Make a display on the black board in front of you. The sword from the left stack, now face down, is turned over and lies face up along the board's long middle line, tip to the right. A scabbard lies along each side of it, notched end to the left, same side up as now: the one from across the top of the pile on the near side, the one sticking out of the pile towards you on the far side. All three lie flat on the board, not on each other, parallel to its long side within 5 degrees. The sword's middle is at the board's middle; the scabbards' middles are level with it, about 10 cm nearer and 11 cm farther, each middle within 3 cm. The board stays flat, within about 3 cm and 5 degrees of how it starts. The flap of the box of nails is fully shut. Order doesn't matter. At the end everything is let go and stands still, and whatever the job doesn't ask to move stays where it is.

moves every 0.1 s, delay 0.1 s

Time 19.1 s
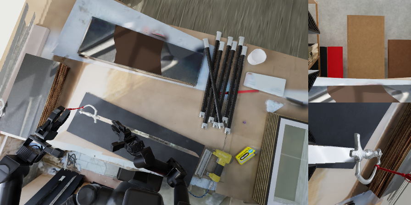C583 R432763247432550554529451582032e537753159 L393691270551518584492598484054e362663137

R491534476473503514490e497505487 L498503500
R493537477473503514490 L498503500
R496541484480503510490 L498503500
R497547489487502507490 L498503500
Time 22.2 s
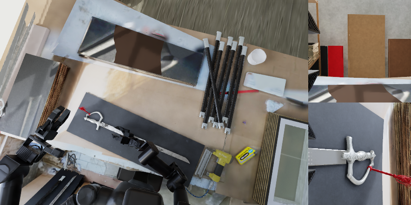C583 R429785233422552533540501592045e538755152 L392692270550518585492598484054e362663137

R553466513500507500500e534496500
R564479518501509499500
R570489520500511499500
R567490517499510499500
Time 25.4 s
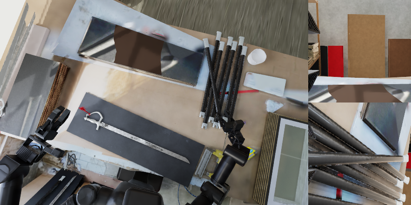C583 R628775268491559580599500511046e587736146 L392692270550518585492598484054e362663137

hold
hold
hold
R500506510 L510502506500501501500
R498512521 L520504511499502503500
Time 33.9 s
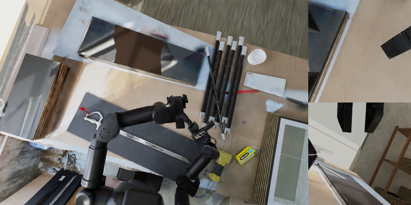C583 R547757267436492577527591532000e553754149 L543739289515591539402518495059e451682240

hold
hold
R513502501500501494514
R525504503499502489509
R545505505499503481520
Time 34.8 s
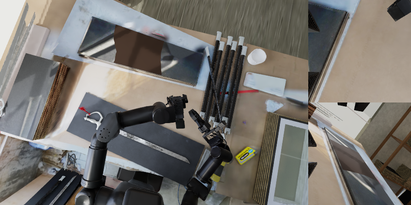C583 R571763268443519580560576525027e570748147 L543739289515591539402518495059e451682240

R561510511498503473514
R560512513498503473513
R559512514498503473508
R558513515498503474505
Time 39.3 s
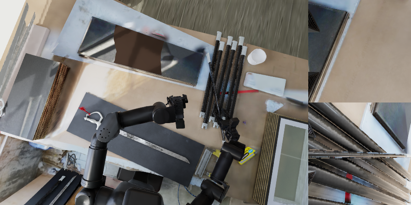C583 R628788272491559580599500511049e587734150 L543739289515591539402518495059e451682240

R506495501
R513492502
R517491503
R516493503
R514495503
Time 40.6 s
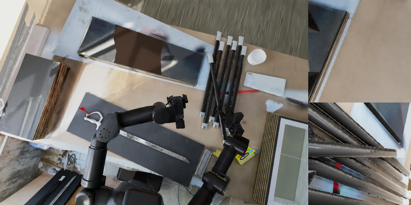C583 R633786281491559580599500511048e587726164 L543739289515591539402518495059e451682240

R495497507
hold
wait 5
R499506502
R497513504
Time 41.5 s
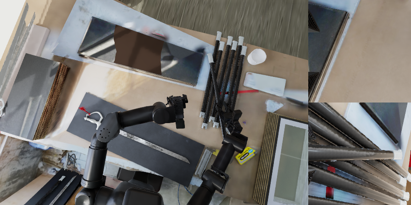C583 R632785284491559580599500511045e586725167 L543739289515591539402518495059e451682240

R495517504
R496516504
R498508502
R497504500e498501501
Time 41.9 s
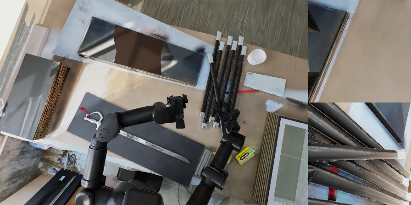C583 R631790286492558581599500511045e584722172 L543739289515591539402518495059e451682240

R498504499499500500460
R498504499500501501460
R497505499499500501464
R497505498499500501469
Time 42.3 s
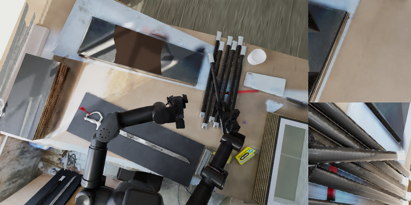C583 R631790286492558581599499510032e584722173 L543739289515591539402518495059e451682240

R497505498499500500469e500502498
R497505498499500500469
R498505497
R498505497
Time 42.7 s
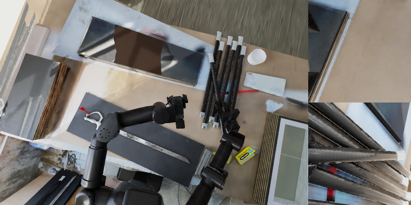C583 R631790286492558581599499510032e584722172 L543739289515591539402518495059e451682240

R499505498
R499505498
R499505498
R498505498
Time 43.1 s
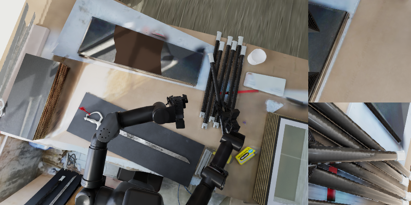C583 R631790286492558581599500510032e584722172 L543739289515591539402518495059e451682240

R498505498
R498505498
R498505498
R498505498
R498505498
R498504498
R499504498
R499504498
R499504498
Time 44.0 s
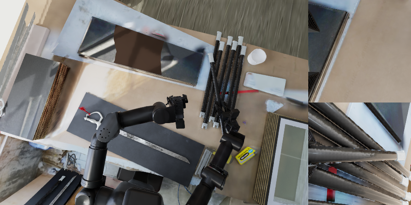C583 R631790286492558581599499510032e584723171 L543739289515591539402518495059e451681240

R500492494 L497494510502498498500
R500480491 L494488520504495496500
R502466485503499500490 L488478535506490493500
R504456483507499500490 L486472543508487491500
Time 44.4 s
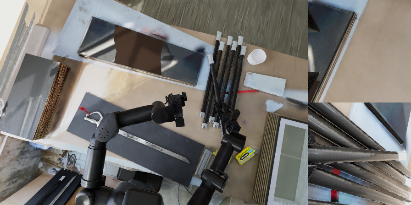C583 R630787283491560579599501510032e586727165 L542736294516589543403522491059e450681240

R490454486508499498490 L485470545509487490500
R473458489508498496490 L486472542509488490500
R453463498508495494490 L489479532506491493500
R448469502507495493490 L492484523504493495500
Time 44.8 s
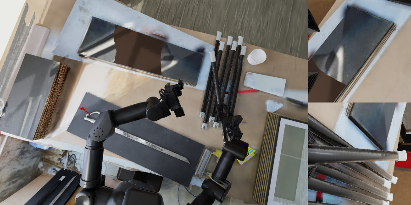C583 R623771278492553584599496512032e587733150 L537726311519581556409536478059e446680241

R443471506506495493490 L496491513503496497500
R440471508506495493490e483517493 L499496505
R440471508506495492490e482516497
R439470509507495493490
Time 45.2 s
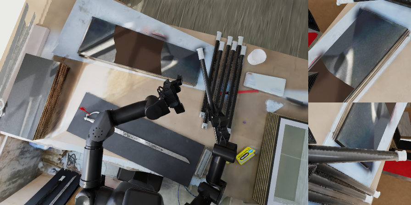C583 R602762280493549587597485517032e583740144 L535723315519578559412540475059e445679241

R441470508506495493490
R439470508506495493490
R439470508506495493490
R439470508506494493490
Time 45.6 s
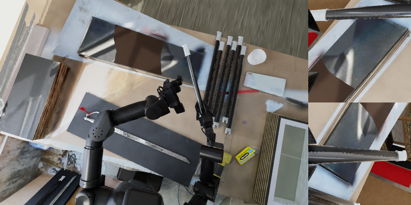C583 R579752283493544589594474521032e577744145 L535723315519578559412540475059e445679241

R442470508506494493490
R443468509507495493490
R453473508506496494490
R462477506505496496490
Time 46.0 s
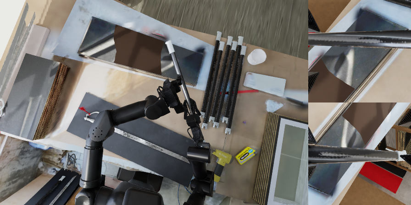C583 R558744285491540591590463524032e574745149 L535723315519578559412540475059e445679241

R482484504503498498490
R493489503
R500492502
R500492502
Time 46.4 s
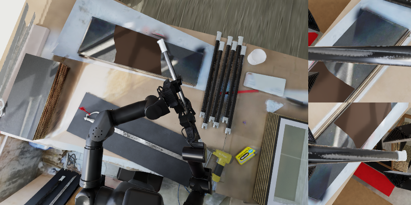C583 R551742286490538592588461526032e572745152 L535723315519578559412540475059e445679241

R500492502
R500492502
R500492502
R500492502
R500494501
R500496501
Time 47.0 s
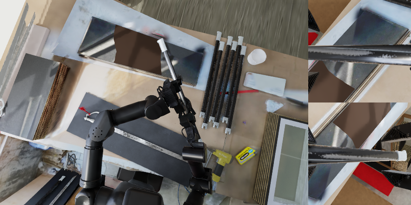C583 R551741287490538592588460526032e572745152 L535723315519578559412540475059e445679241

R500497501
R500498501
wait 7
L504512504501500501492
L507525508501500501492
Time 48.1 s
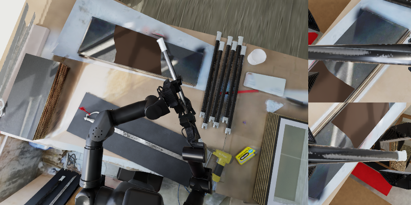C583 R551740287490537592588460526032e572745153 L535723316519578560412540475059e446680241

L509533507500500502492
L509532506
L506519502500500501460
L502509499500500501460
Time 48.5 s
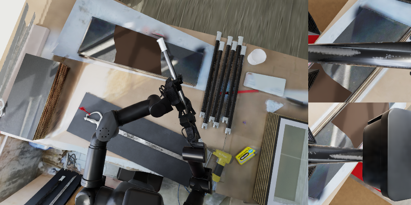C583 R551740287490537592588460526032e572745153 L538732319518577561412540475047e450683240

L501503498500500500460
L501502498500500500470
L501502498500501500470
L501503498499501500470
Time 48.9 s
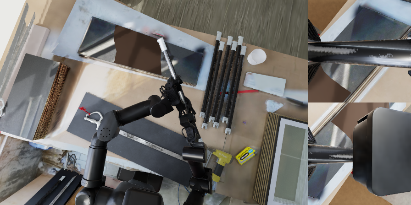C583 R551740287490537592588460525032e572745153 L538733320518577561412540475031e451684240

L501503498
L501503498
L501503498
L501502498
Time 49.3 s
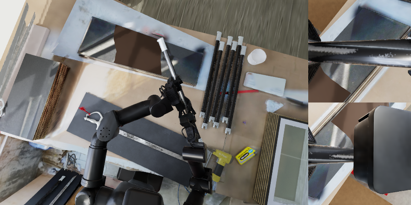C583 R551740287490537592588460526032e572745153 L539733320518577561412540476031e451684240

L501502498
L501502498
L501502498
L501502498
L501502498
L501502498
L501502499
L500502499
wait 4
R500500500500500500517
R500500500500500500517
R500499500500500500515
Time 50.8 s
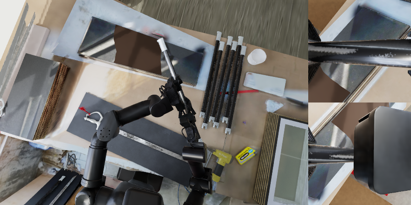C583 R551740287490537592588460526036e572745153 L539734319518578560412540476031e451684240

R500501499500500500507 L500497502
L500496502
L500497502
R501502499 L500497502
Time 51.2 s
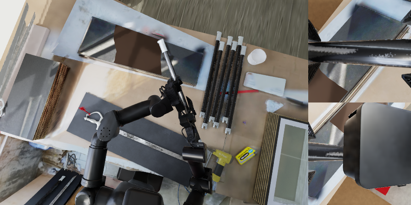C583 R551739287490536593588460525047e572745153 L539735318518578560411539476031e451684240

R501502499 L500497502
R499495495 L500497502
R497488490 L500497502
R497478483499501500500 L500497502
R498471479 L500497501
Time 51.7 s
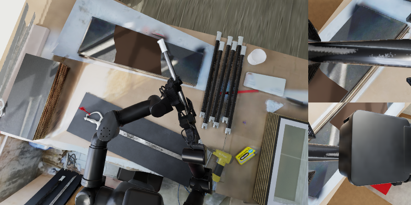C583 R550736284490537592588460525047e572745153 L539735319518578560411539475031e450684240

R516483489499505504500 L496501487501506502490
R535502499498509507500 L492506474502512503490
R544520506496511508500 L484513457502519505490
R543527508495511508500 L478518446502523506490
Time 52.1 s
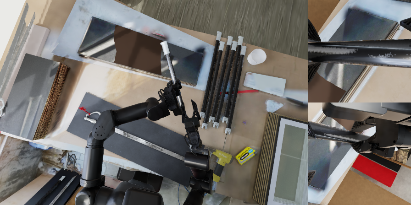C583 R558731281496538592592466518047e572744154 L538735311523577559408537487031e442685242

R541528510496510508500 L476521439501526507490
R541528510496510508500 L476520438502527507490
R541531509496510507500 L476519439502527507490
R539530509496509507500 L476519438502526507490e459491494
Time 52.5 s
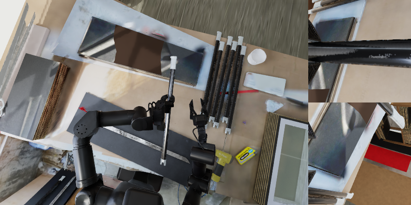C583 R575741285505542590597476506047e569746154 L530743286536578550407528524031e422685243

R538531509496509507500 L475518440502526506490e464489493
R538532509496509507500 L475517440503527507490
R537531509497509507500 L474518442503526507490
R537532509497509507500 L475519441502527507490
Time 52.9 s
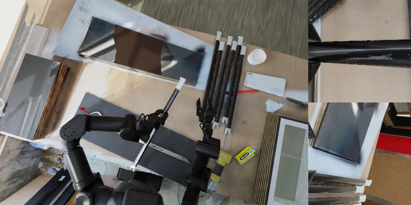C583 R590753288512547587599484495047e567746157 L520751261546581537421518559031e408682241

R535533509497509507495 L473520442502527507490
R534533508497509507495 L473520443502527506490
R533533508497508507495e507491511 L472521443502527507490
R533533509497508507500e510488513 L471522444502527507490
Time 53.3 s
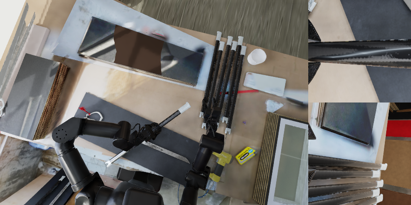C583 R604766292518551584598493483044e566745161 L510759237549585520449509586031e401682238

R533530509497507505500 L472522445502527507490
R525528511498505504500 L471523445502527507490e499496499
R517524512499504503500 L470523445502527507490e503497501
R512523512498503502500 L469523445502528507490
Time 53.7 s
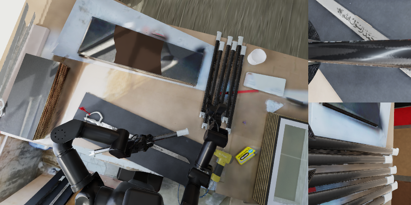C583 R616777296522555581597499474042e569740167 L499769216546589505485503599031e400682238

R507520514 L469524444502528507490
R505518515e506484515 L469525443501528508490
R501516513e506485513 L469526443501527508490
R504515509 L471527447501526507490
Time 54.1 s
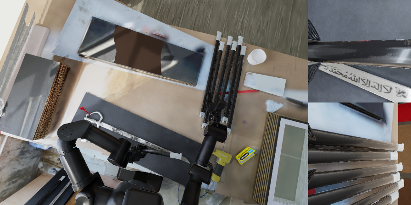C583 R618785301523556580596500472042e569735173 L487778196536593493524499597031e405683240

R502508505 L480528463500517505490
R499503502 L489529478499508503490
L495527490499503501490
R498502500 L496525494
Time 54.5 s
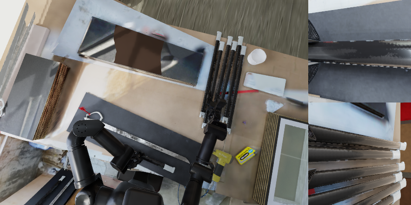C583 R620787303523556580596500472042e570732176 L481789185530595488543498590031e414690242

R498502500 L496515496
R498502500e504499498 L496506496
R499502499e504499498 L497501496
R501502498 L497502496
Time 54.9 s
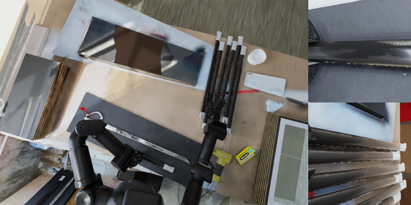C583 R619787303523556580596500472042e570732176 L481793184530595487544498590031e414694242

R501502499 L497502497
L497502497
L497502496
L497502496
L497502496
L497502497
L497501497
